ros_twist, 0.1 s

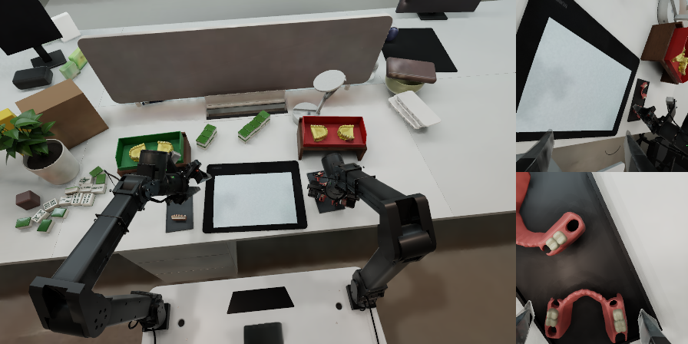R 321 -279 24, 20 -7 -98, -39 -92 -1, 84. L 331 143 192, 40 -57 -72, 28 -67 69, 55. Camera -86 -1 887, 53 -3 -84, -9 -100 -2

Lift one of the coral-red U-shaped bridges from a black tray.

right_twist: {linear: {x: -0.016, y: 0.007, z: 0.008}, angular: {x: 0.02, y: 0.00, z: -0.06}}
right_gripper: {position: 0.078}
left_twist: {linear: {x: 0.000, y: 0.000, z: 0.000}, angular: {x: 0.00, y: 0.00, z: 0.00}}
left_gripper: {position: 0.054}
